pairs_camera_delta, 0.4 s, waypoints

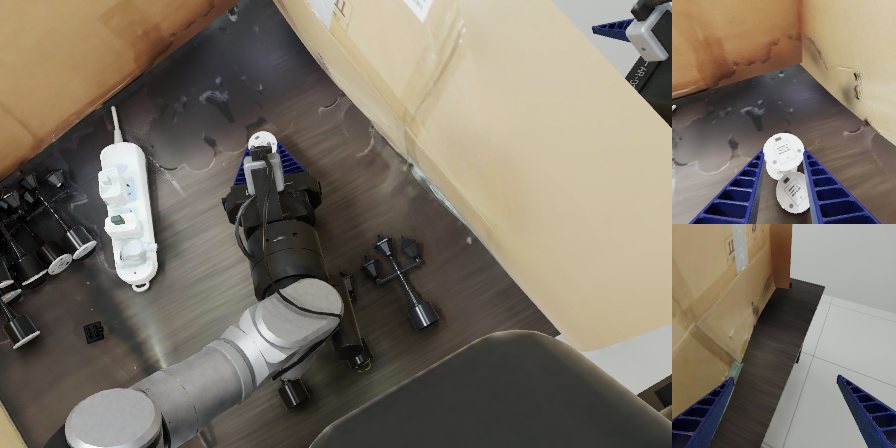R 267 -178 844, -66 -35 66, 59 -79 18, 103. L -97 -100 1015, -20 -80 56, 98 -21 6, 38. Camera 1013, 0 -23 -97

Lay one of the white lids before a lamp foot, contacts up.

L: position x=+5 y=+13 z=-6 rotation rx=-3.7 ry=+0.6 rz=-1.5 grip=-2
